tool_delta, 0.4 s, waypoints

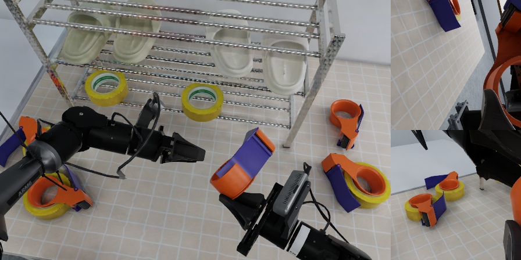R 61 540 203, -82 9 57, 57 6 82, 9. L -2 524 283, 93 35 -7, 30 -87 -38, 36. Camera 768, 0 84 55, 100 0 0

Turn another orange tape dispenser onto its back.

R500499500500500500491 L477498560509499481499
